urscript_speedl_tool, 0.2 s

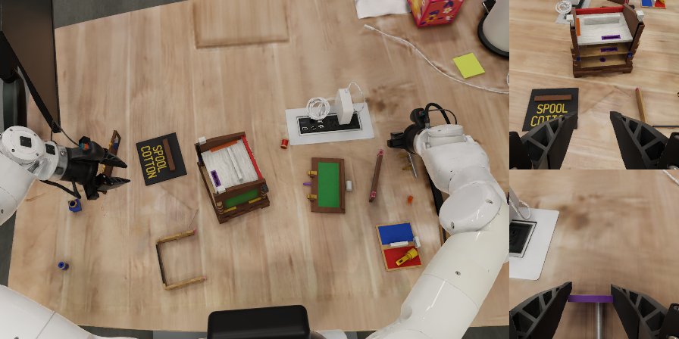R 400 1138 603, -11 81 58, 98 0 18, 42. L -320 977 422, 62 77 16, 26 0 -97, 35. Camera 1169, -1 91 40, 100 1 0

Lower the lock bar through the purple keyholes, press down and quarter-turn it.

speedl(in_tool([0.070, -0.040, -0.131, 0.23, 0.13, -0.10]), a=5) # right
rq_move(255) # right
speedl(in_tool([0.196, 0.059, 0.019, -0.28, -0.07, 1.10]), a=5) # left
rq_move(105) # left
